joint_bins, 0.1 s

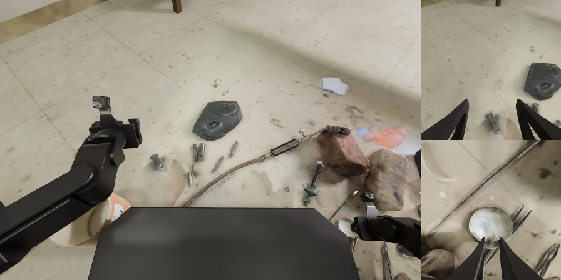R joints 6 56 49 -71 -70 -8 27, 270 -470 54, 9 0 -100, -2 -100 0, 17. L joints 9 -44 -47 116 41 55 -24, 520 269 329, 86 7 -50, 9 -100 1, 58. Torso joints 329. Base. Camera 219 27 765, 49 1 -87, 1 -100 -1

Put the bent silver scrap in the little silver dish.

127 127 128 131 128 129 128 27 128 128 128 128 128 128 128 151 128 128 128 128
